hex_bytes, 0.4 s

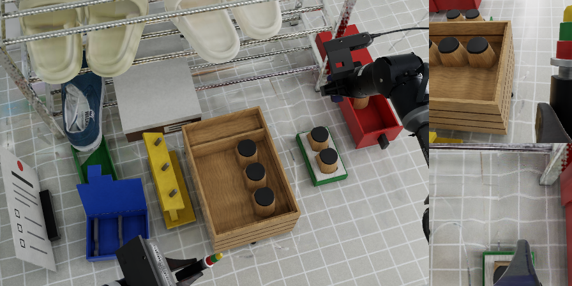R 263 813 529, -13 88 45, 96 1 27, 54. L -38 766 150, 75 51 42, 41 15 -90, 16. Camera 997, 0 90 44, 100 0 0

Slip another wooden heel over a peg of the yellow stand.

7845D57BA8048087E1754800800800800800800FFF
